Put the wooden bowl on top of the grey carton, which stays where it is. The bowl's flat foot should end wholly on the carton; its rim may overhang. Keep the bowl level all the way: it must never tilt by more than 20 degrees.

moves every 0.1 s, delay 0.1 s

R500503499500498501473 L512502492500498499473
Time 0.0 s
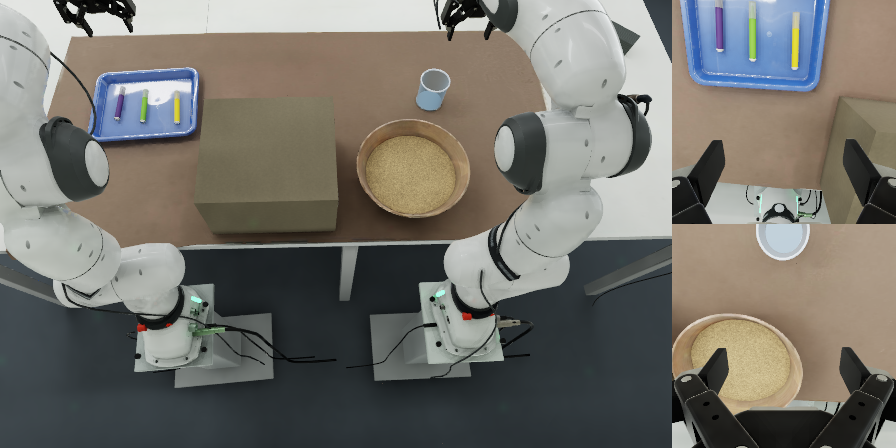C567 R583691452498600491600503506088e594635340 L374683445500600502599500516088e391634326

R500507497499496502473 L524503484501496498473
R500510496499494503474 L536505475501494497474
R500513495499493504490 L543505468502493497490
R500513495500493505500 L545504464503492497500
R499510496500494505500 L536503468504493497500
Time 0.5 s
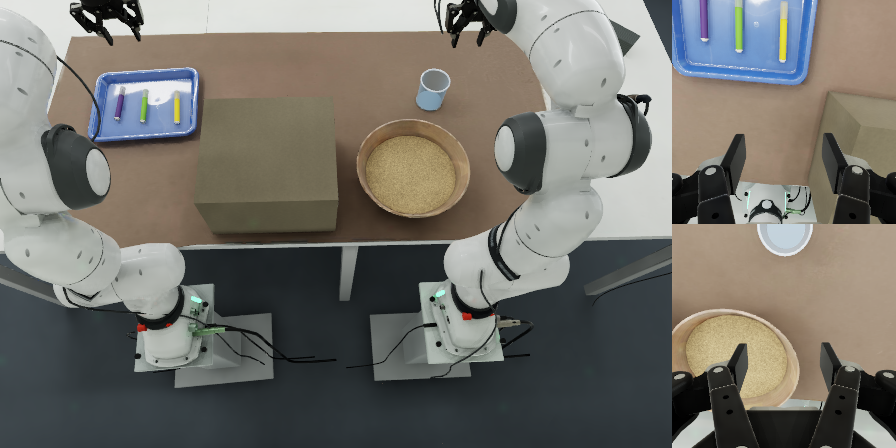C567 R584694451498599489599503511061e594635340 L383684441502600501598498520060e393634323

R499509495501494505500 L536504468504493497500
R498509494501494506500 L537505468503493496500
R498510493501493506500 L542507466503492496500
R499507493501494505500 L535506472503493497500
R499507492501494505500 L536506471503493497500
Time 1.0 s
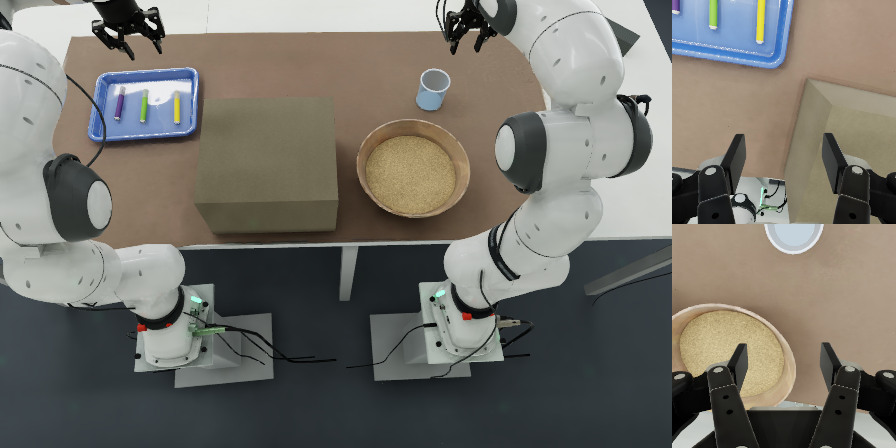C567 R584698450496599487598507519061e594635340 L396686432505600504596494526060e396633311

R498507491501494506500 L537505470503493496500
R498508491501494507500 L541506467503492496500
R499506491501495506500 L534505472503493497500
R499506491501495506500 L535505471504493497500
R498507491501494506500 L537505469504492496500
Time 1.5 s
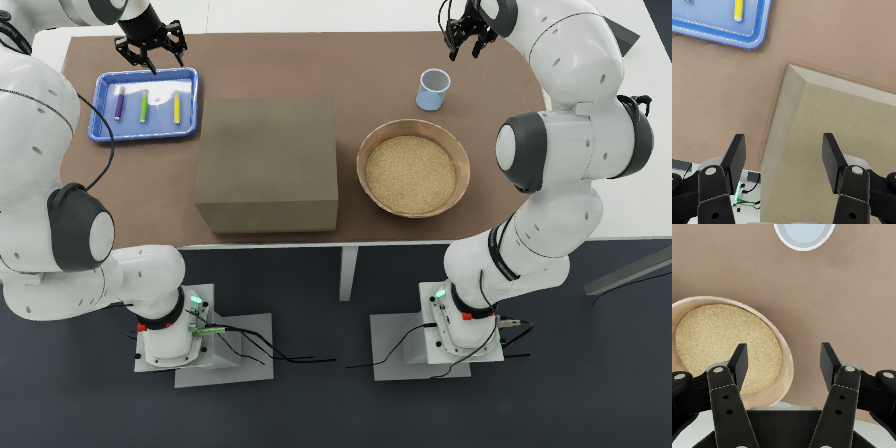C567 R584702449493599485596511526061e595635340 L409688425507600506594491532060e399634301

R498508490501493506500 L541506467504492496500
R498506491501494505500 L533505471503493496500
R498506491501495505500 L534505470503493496500
R498506491501494506500 L535505470503493496500
R498508491501494506500 L540506468503492496500
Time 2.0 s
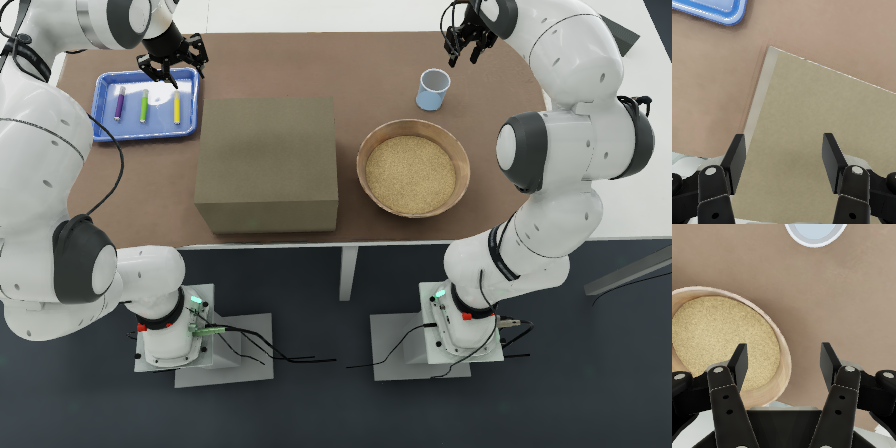C567 R584705447491598483594514532061e595635340 L422689417510599509592488538060e401635292

R499506492502495506500 L533505472503493496500
R499506491502495506500 L534505471503493496500
R498507491502494506500 L535506470504492496500
R498507490501493506500 L539506467504492496500
R498505491501495505500 L532505472503493496500
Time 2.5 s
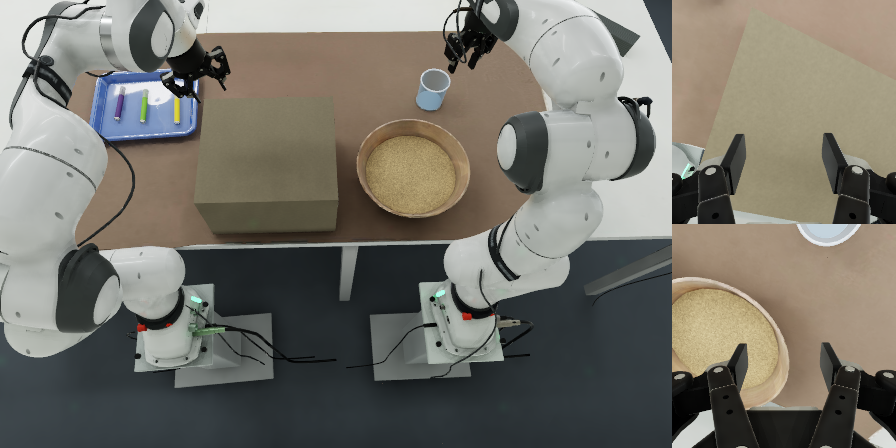C567 R584709446489598481590518539061e595634339 L435691409512599511588484544060e402638285

R498506491501495506500 L532505470503493496500
R497507492501495506500 L533505470503493496500
R498508492501494506500 L538506468503492495500
R498506493502495506500 L531506472503493496500
R498507493502495506500 L531506472503493496500
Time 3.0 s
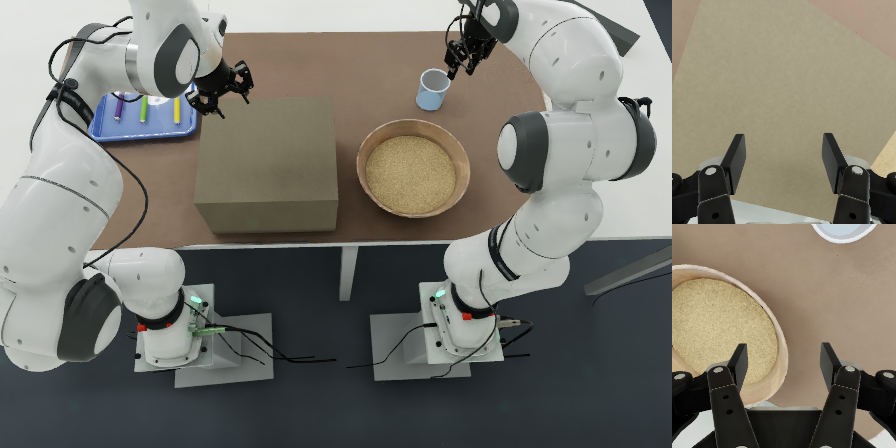C567 R584712444487597479587522545061e595634339 L449693401514598514585481549060e403641278

R497507492501494506500 L532506471504493496500
R497508491501494506500 L537506468504492495500
R497506493501495506500 L530505472503493496500
R498507493501495506500 L530505471503493496500
R498507494501495506500 L532505471503492495500
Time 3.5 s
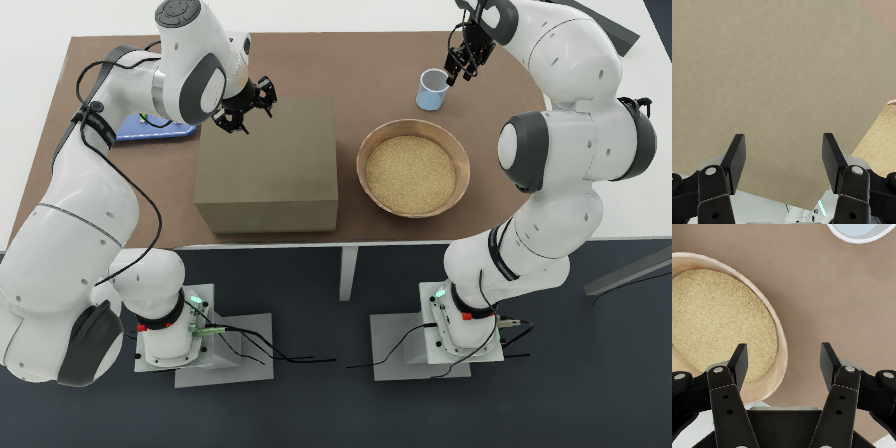C567 R584716442485596476582525551061e595634339 L462695393516597517581477554060e404644272

R498509494501494506500 L536507469503492495500
R497507495501495506500 L529506473503493496500
R497508495501495506500 L529506472503493496500
R497509495501495506500 L531506472503492495500
R497511495501494506500 L535507469503492495500
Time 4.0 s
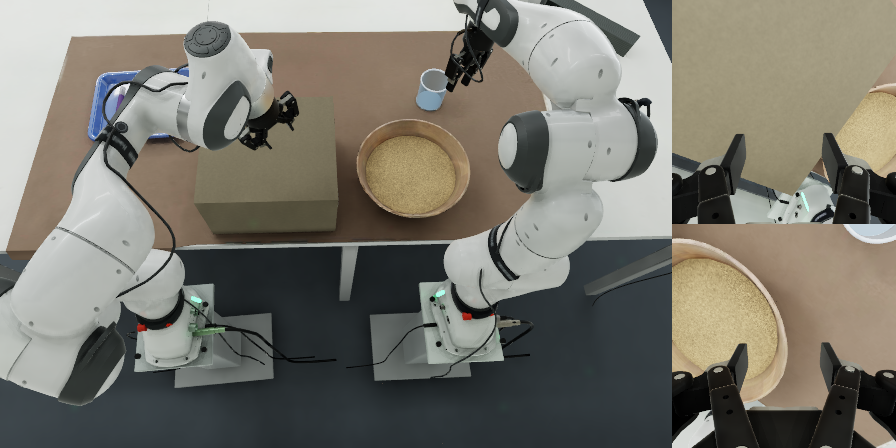C567 R584719440483595474577529556061e595634339 L475697385518596520576474559060e405647267

R497509496501495506500 L528506474503493496500
R497509496501495506500 L528506473503493496500
R497510497501495506500 L530506473503493495500
R497511497501494506500 L534507471503492495500
R497509498501495506500 L528505475503493496500
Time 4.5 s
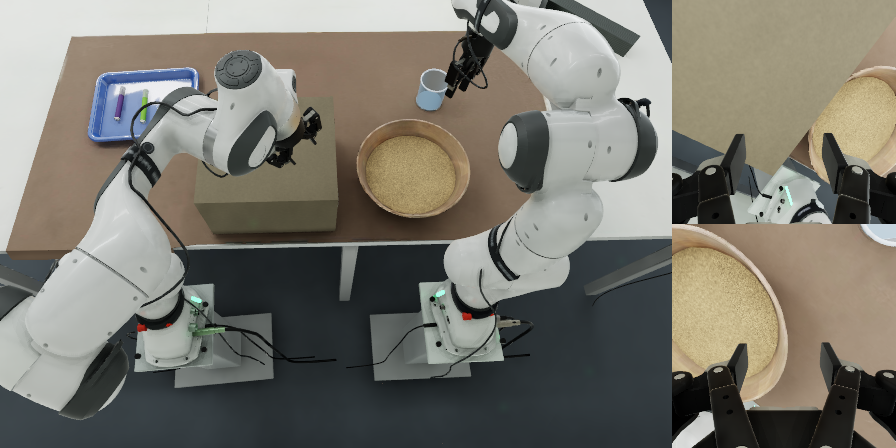C567 R583722438482594472572532562061e596634339 L488700377520595523571470563060e407649264

R497510498500495506500 L529505475503493496500
R497511498500495506500 L532504474503493495500
R497512497500494507500 L537505472503492495500
R497510498500495506500 L529503477503493496500
R497510498500495506500 L530505478503493496500
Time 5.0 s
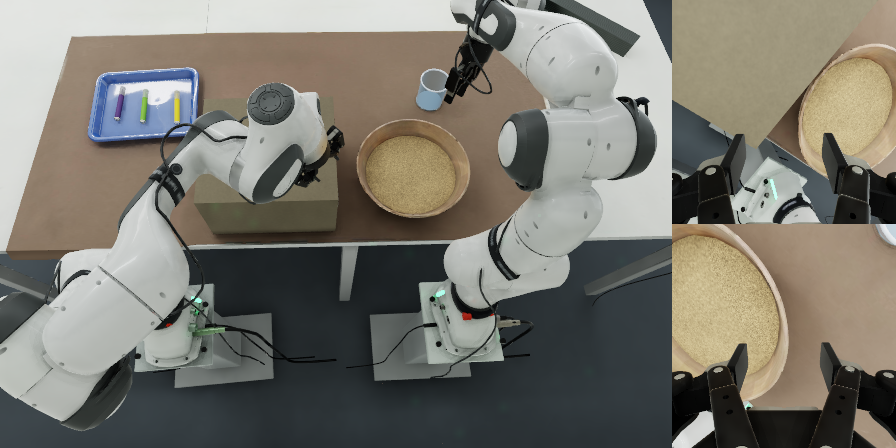C567 R583726436481593470566535567061e596635340 L501704369521594526566467567060e408651261

R497511498501495506500 L532506479503492495500
R496512497501494506500 L536509479503491495500
R497510498501496506500 L529507484503493496500
R496510498500495506500 L529510487503492496500
R496510498500495506500 L530513489503492496500
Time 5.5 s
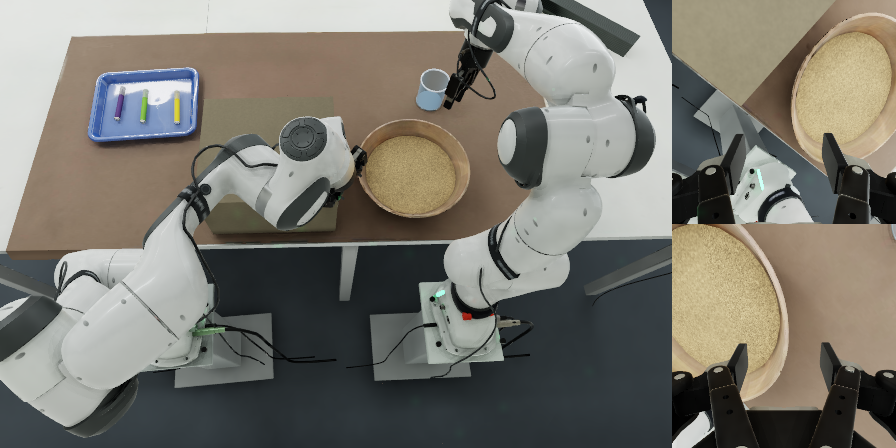C567 R583730435480592467560538571061e596635341 L513709362523593529561463570060e411653260

R496512498500494506500 L534518489503491496500
R496510498500496506500 L528514492503492497500
R496510498500497505500 L526520497503493497500
R495511498501497505500 L524524502503494497500
R495512497501498505500 L525531504502495497500
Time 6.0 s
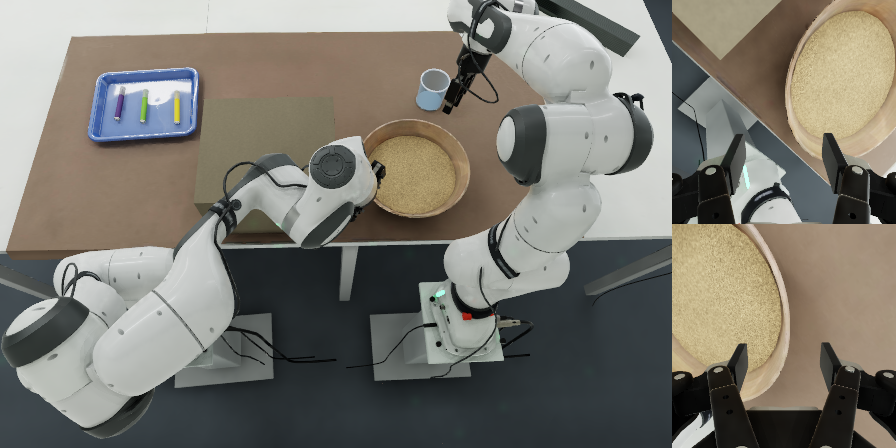C567 R582733434479591465554541574061e596636343 L524717358523592532555460573060e418656260

R495510498501498505500 L520525504502495498500
R495510498501499504500 L517526507501496498500
R495509498501500503500 L515524508501497498500
R494509498501500503500 L514524509501497498500
R494507499501500503500 L511517506
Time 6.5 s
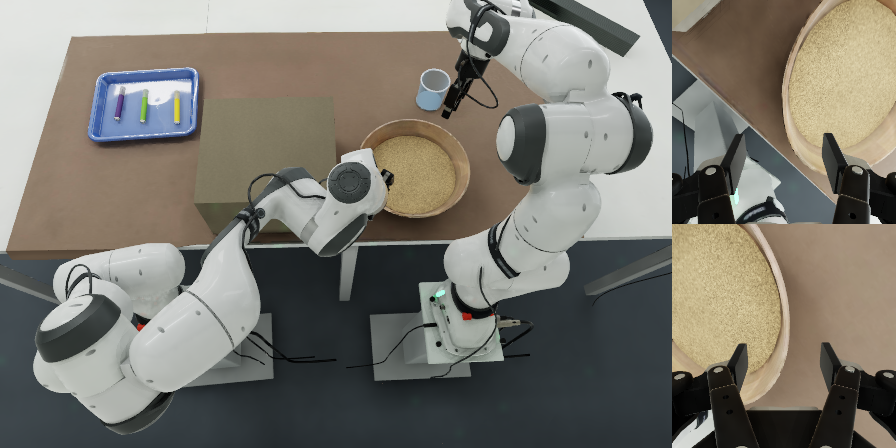C567 R582736432479591464552542575061e596636343 L530729361523591534553459574060e425658261

R494506499501500503500 L510514505
R494505500501500503500 L510511504
R494505500502500503500 L509510503
R493505500502500503500 L509510503
R493504500501500503500 L507506502
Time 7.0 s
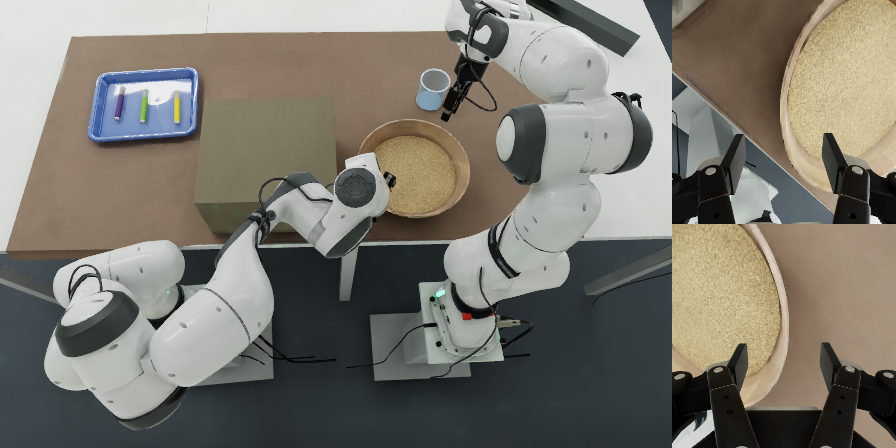C567 R582738432479591464552542574061e596636343 L532735364522591536552458574060e429660263

R493503499501500503500 L507505501
R494502500501500503500 L507505501
R494503500501500503500 L508506501
R494503500501500503500 L507505501
R494503500501500503500 L507504501
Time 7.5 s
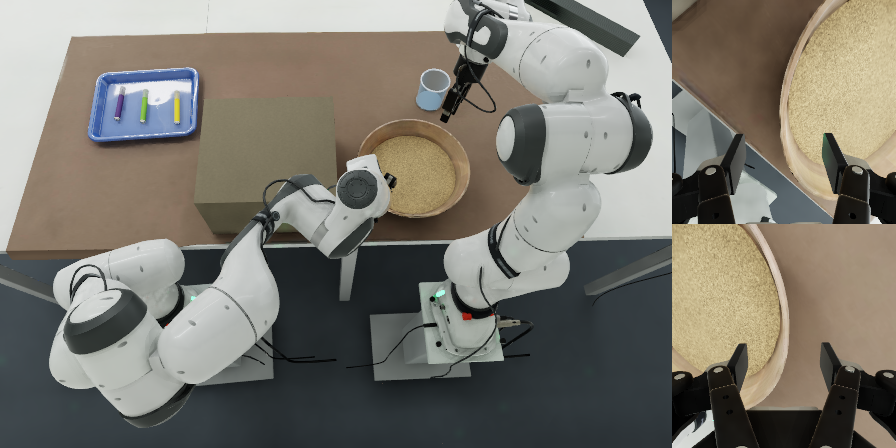C567 R582739431479591464552542574061e596636343 L533738365522591536552458575060e431660264

R494503500502500503500 L506503501
R494502501502500503500 L506501500
R495502500 L505500499
R497500499 L505499498
L505499498
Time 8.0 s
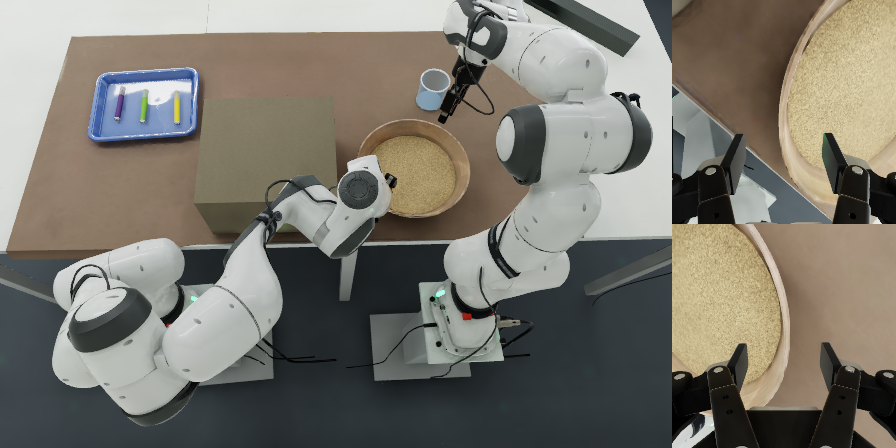C567 R580740432477591465551542575061e596636343 L534740366522591536551458575060e432661264

R500498499 L505499498
R501498499 L504499499
R501498499 L503499500
R501498499
R501498499
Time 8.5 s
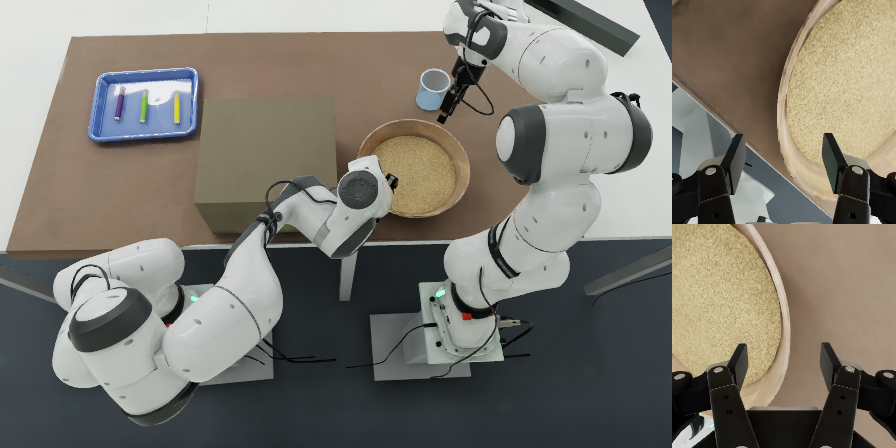C567 R580740432477591465551542575061e596636343 L535739365523591535550457575060e432661264

R501498499
hold
hold
hold
hold
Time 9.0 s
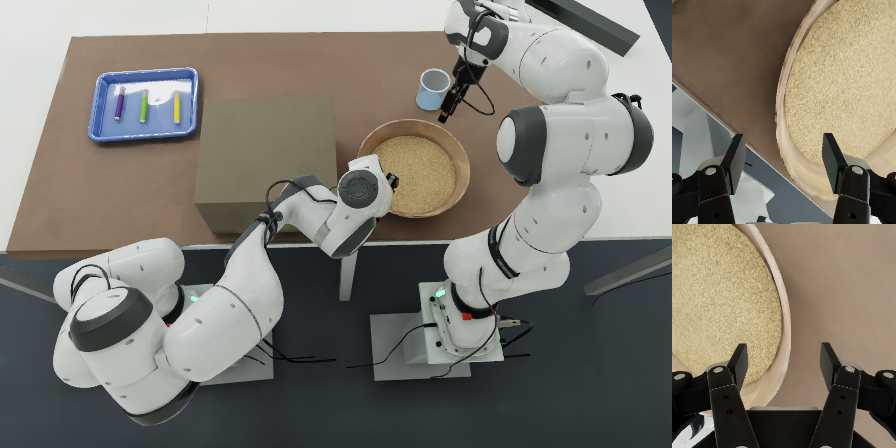C567 R580740432477591465551542575061e596635342 L535739365524591535551457575060e433661264

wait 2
R497511497 L502511504
R495519494 L504519507
R493524493 L505524510
R493524493 L505523511
R494518496 L504516508
R495515497 L504511506
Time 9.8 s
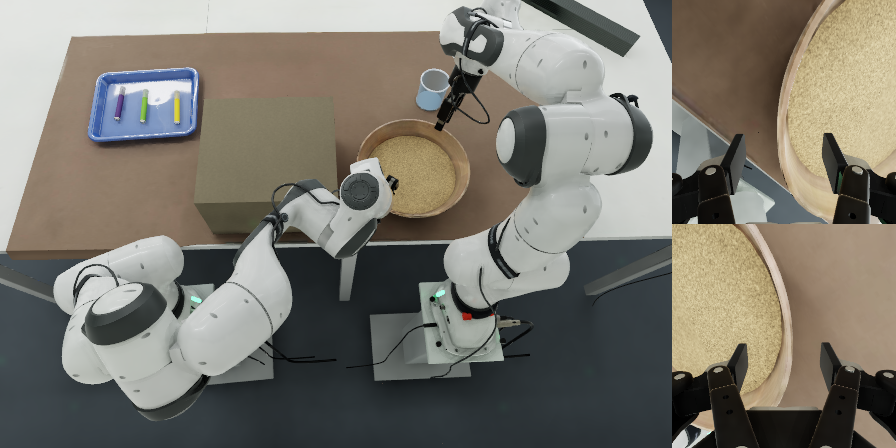C567 R579746429477591465551542575061e595635342 L536747368523591535551458575060e436662266

R496512499 L504508504
R496511499 L504508503
R495511499 L504508503
R495511499 L503508503
R495511500 L503508503
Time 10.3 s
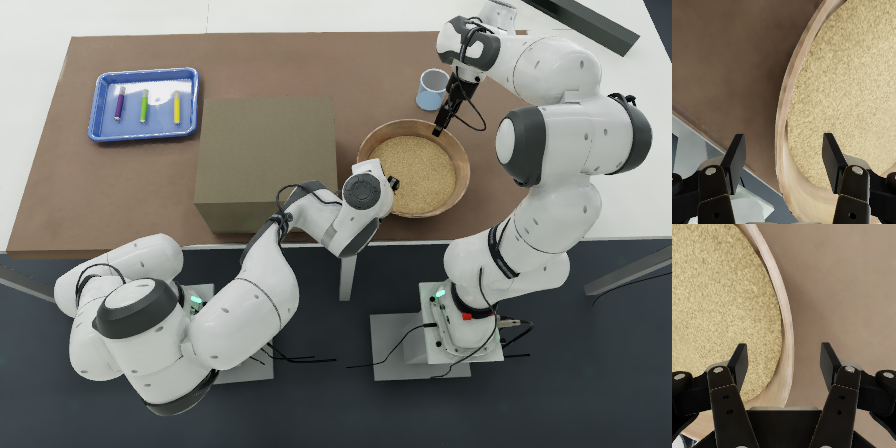C567 R578750427477591465551542575061e595635342 L537750369523591535551458575060e439663268

R495510500 L503507503
R496507501 L502504502
R497505502 L501502502
R497504503
R497503504
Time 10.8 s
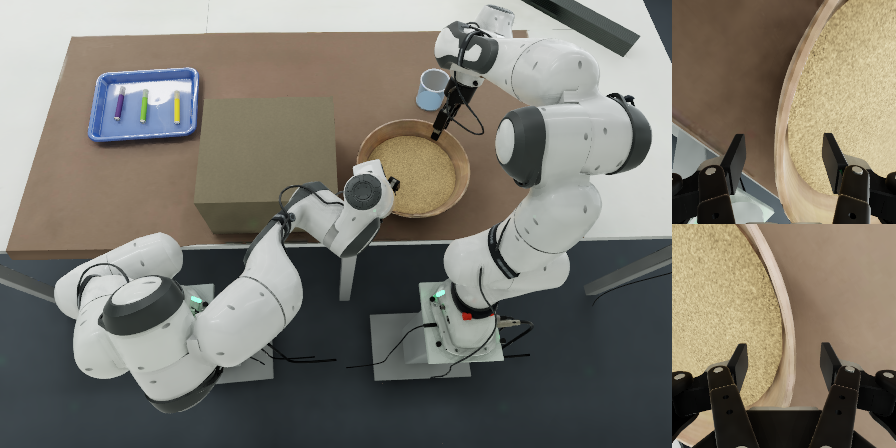C567 R577752426477591465551542575061e595635342 L538752370524591535551458575060e440663269

R497503503
R498503503
R499503503
R500502503
R501501502
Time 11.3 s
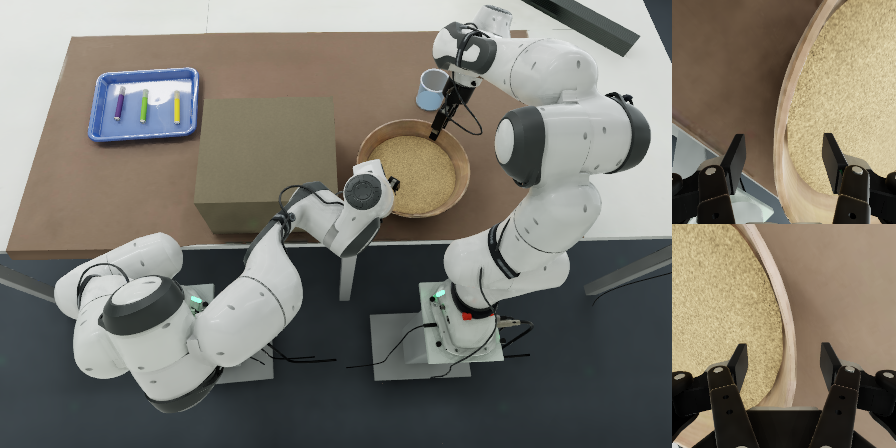C567 R576752426477591465551542575061e595635343 L538752370524591535551458575060e440663269

R501500502
R501499503
R500498503
R500498502
hold
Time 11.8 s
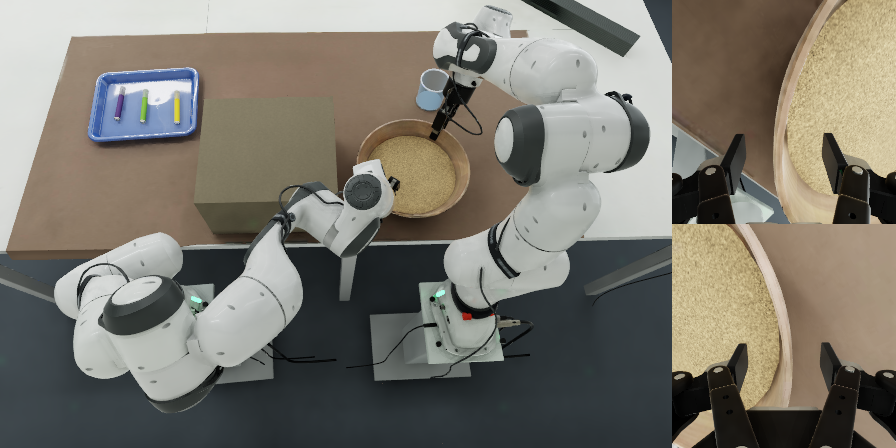C567 R577753427477591466551542575061e595636343 L538752370524591535551458575060e440663269

hold
hold
hold
R500499499499500500460 L500500500500500500460
R500499499499500500460 L500500500500500500460
R500499499499500500460 L500500500500500500460
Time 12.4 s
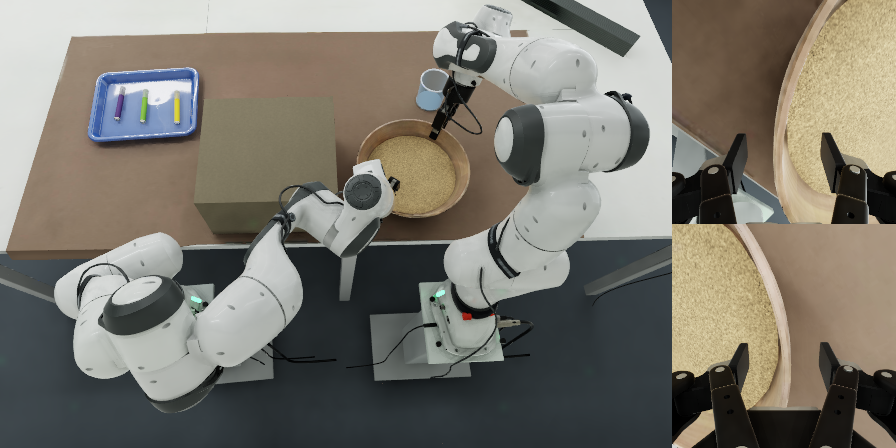C567 R577753427477591465551542575051e595636344 L538752370524591535551458575050e440663269

R500500499499500500460 L500500500500500500460
R500500499500500500472 L500500500500500500473
R500500500500500500483 L500500500500500500484
R500499498500500500489 L499497502501500500490
R500499498500500500489 L499497502501500500489
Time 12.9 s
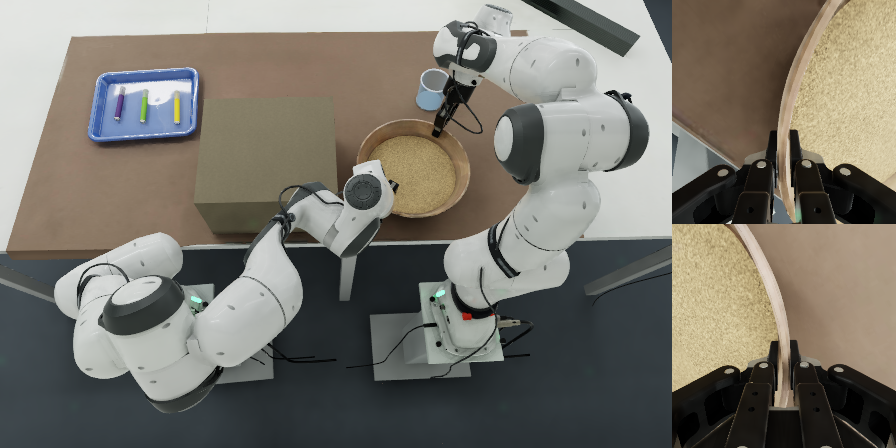C567 R577753427476591465551542575012e595636344 L538753370523591534551458575011e440663269

R500499498500500500489 L500497502501500500489
R500499498 L499497502
R500499498 L499497502
R500499498 L499497502
R500499498 L499497502
R500489498 L500487502
R500480498 L500477502
R500457498 L499455501
R499435498 L500432501
R500411501 L502410502
R501419503503501499490 L504421504503500498490
R502412503504502498490 L506416504503500497490
R502410502504502498490 L507413502503499497490
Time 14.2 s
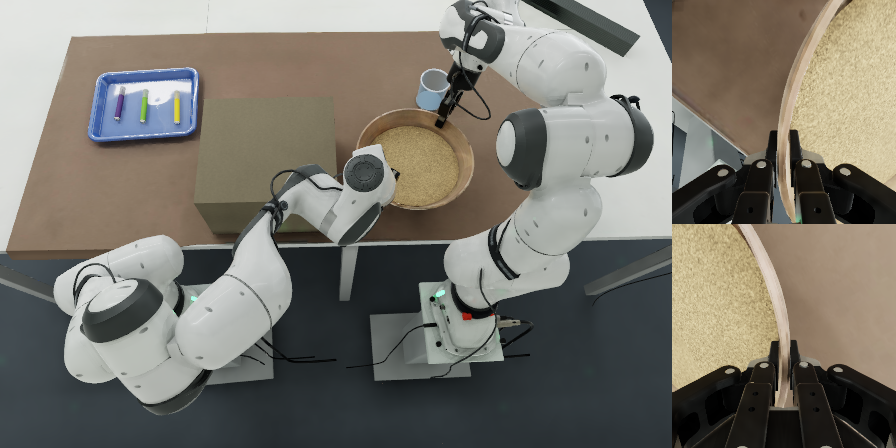C567 R576738427475589462549545575011e595635341 L536737370522592533553460575011e436661268

R501428501503502498490 L507429500502499497490
R501421501502502498490 L507422499502499497490
R501416501502502497490 L507416500502499497490
R501430501502502497490 L507429499501499498490
R501422501503502497490 L507422500501499497490
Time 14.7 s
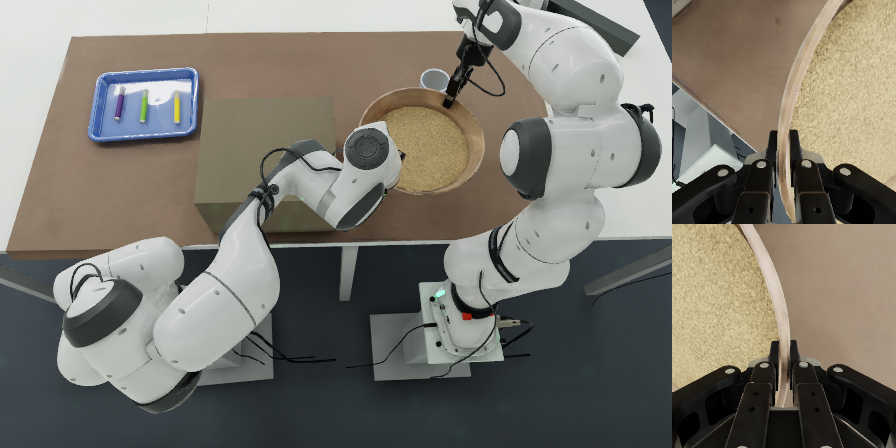C567 R576717427475589462548546575011e595634336 L536717370522592534553460575011e433658268

R501424501503503497490 L507424500501499497490
R501423501503503497490 L506423501501499497490
R501438502503503497490 L506437501
R501454502504503497490 L506453502
R502469503504504497490 L506467503
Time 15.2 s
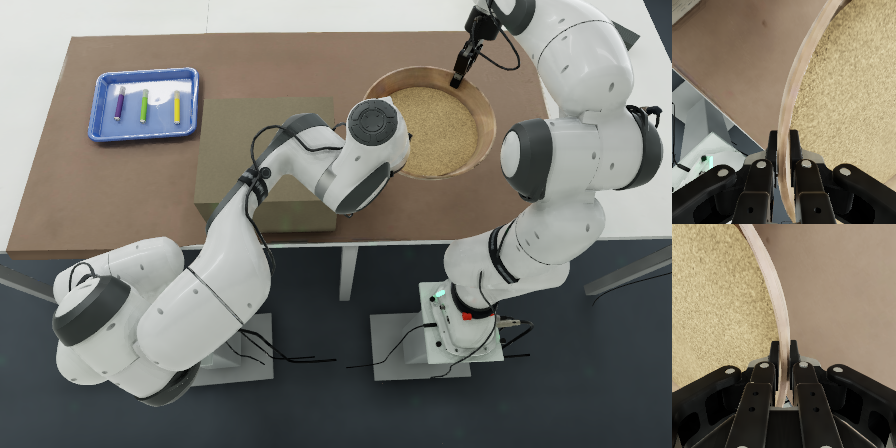C567 R576699426475589461548546575011e595633335 L536699369522591534552459575011e431656269

R501476503503504497490 L505474503
R501478503503504497490 L505476503
R501478503504504497490 L505476504
R501480503504504497490 L505479504
R501486502503503498490 L504484503
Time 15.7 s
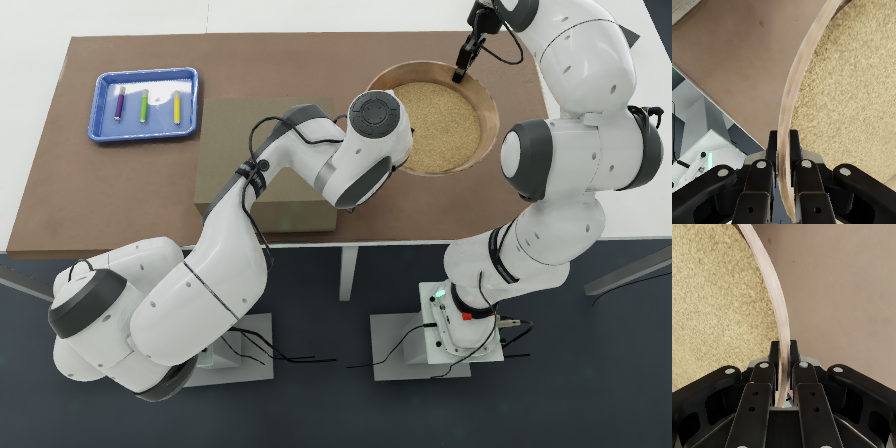C567 R577695427476590463549545575011e595633335 L537695370522591534552459575011e431654271

R499493501 L503491501
L503498500
R497504500 L502501500
R497505500 L502502500
R497505500 L501502500
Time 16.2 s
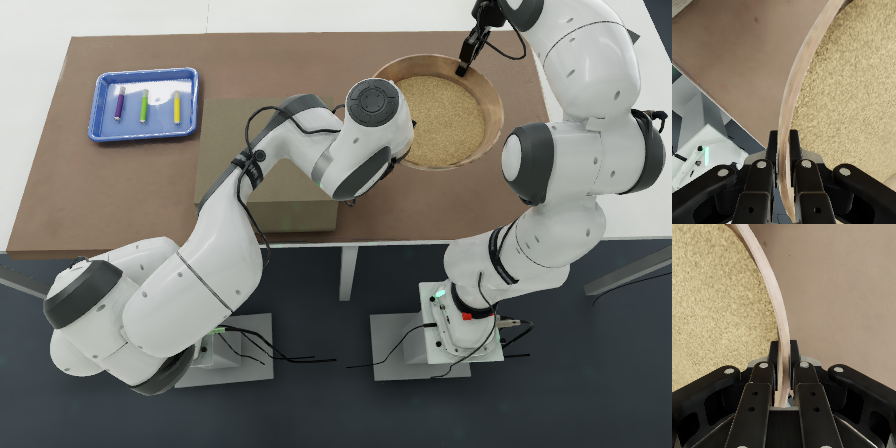C567 R577691427476591466551542575011e595633333 L537691370524591534551459575011e430652273

R497505500 L501502500
R497505500 L501502500
R497505500 L501502500
R497505500 L501502500
R497505500 L501502500
R497505500 L501502500
R484502499 L488500501502501500490
R472499499499501500490 L474497501
R460499499 L460497503502502500490
R451498499500502501490 L449498504502504500490
R448498499500503502490 L444499506503505500490
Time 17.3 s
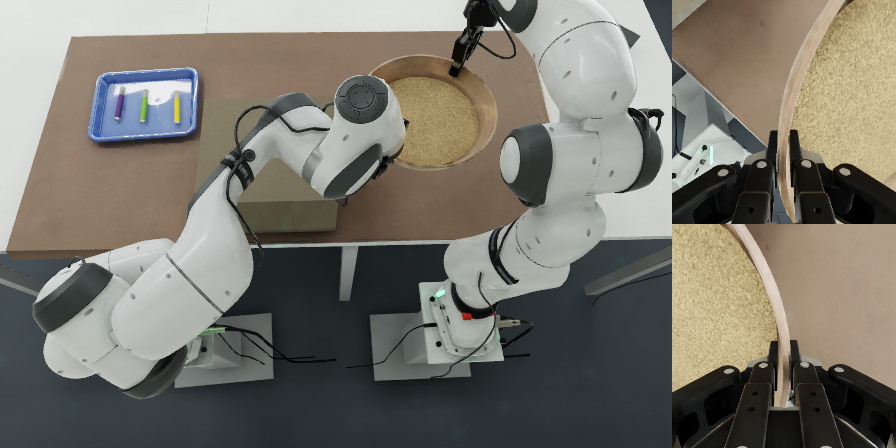C567 R572691427478591465553541574012e594633333 L532690369524591532550460576011e426652271

R458499499500502503490 L453501506504505501490
R458499498500502504490 L454502506505505501490
R457499497500502504490 L453503505506505501490
R453499497500503505490 L448503505506505501490
R458499496500502504490 L454503504506505501490
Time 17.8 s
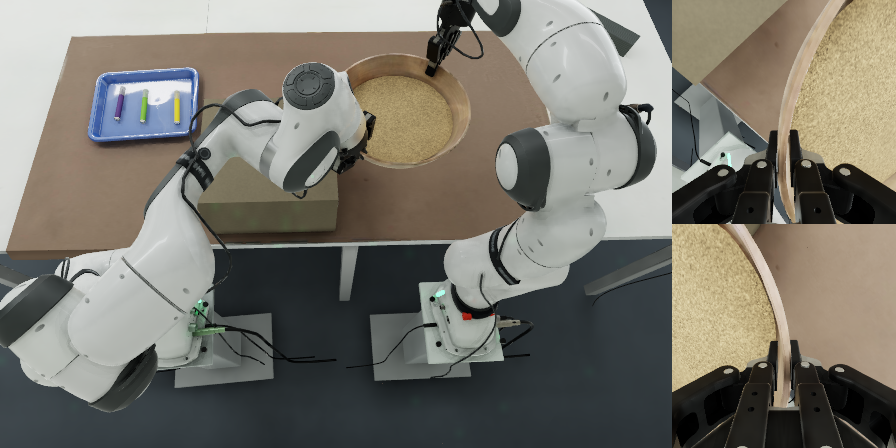C567 R558691426478592467557540572012e593633333 L516689371526592530553461575011e416650267

R457500495500502504490 L452503503505505500490
R455500493499503504490 L451503503505505500490
R452500493499503504490 L446503503505506500490
R458501493499502504490 L454503502504505500490
R457501492499502504490 L452503501504505500490
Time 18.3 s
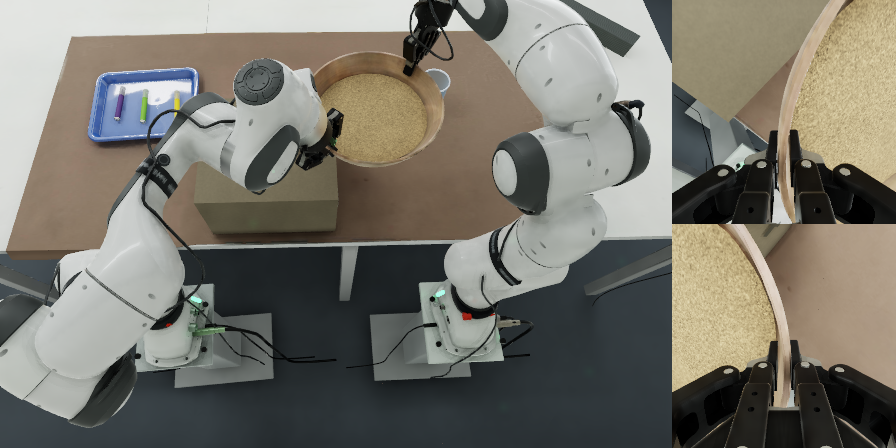C567 R545690426476592469560539570012e591633332 L501689372527592530557460572011e408652261

R455502492498502504490 L451503501504505500490
R452502492498503504490 L447503502504506500490
R457503492498502504490 L454503501504505500490
R456503493498502504490 L453503501505505500490
R454503493498501504490 L452503501505505500490
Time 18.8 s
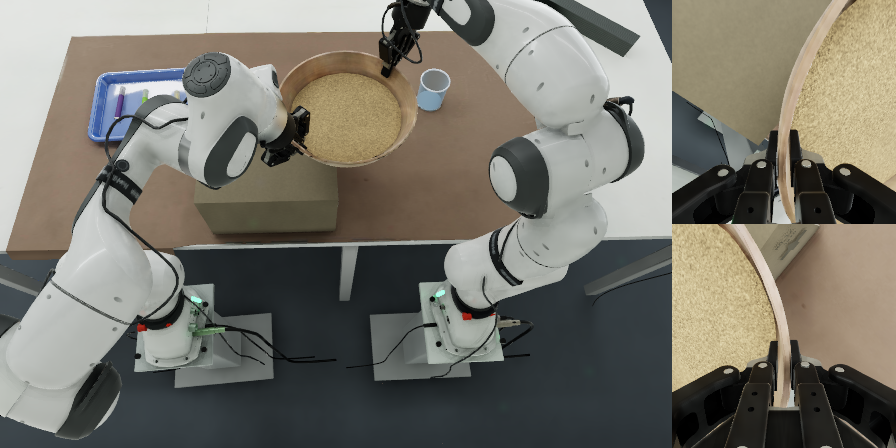C567 R532689424474592471564539566012e590633332 L485689373528592528560461570011e402654256

R451503493498502504490 L448503502505506500490
R457503493498501504490 L456502501505505500490
R455502493498500504490 L455502501505505499490
R454502494498500504490 L455501500505505499490
R450501494498500504490 L451501500505506499490
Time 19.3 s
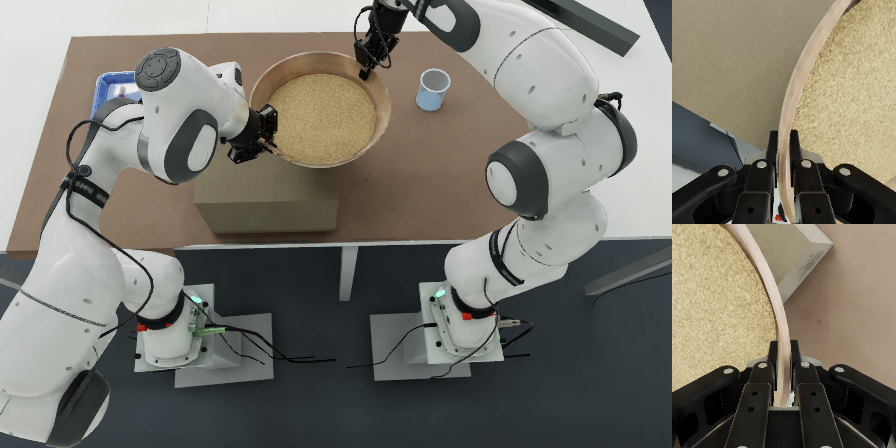C567 R520690422473592473568538563012e588633333 L469689374529592526563461567011e397657253

R456501495498499505490 L460501499505505499490
R454502496497499505490 L460503497505505499490
R453504497497499504490 L460505496505505499490
R449505498497500504490 L457506496505506499490
R456504499498499504490 L466506495505505499490
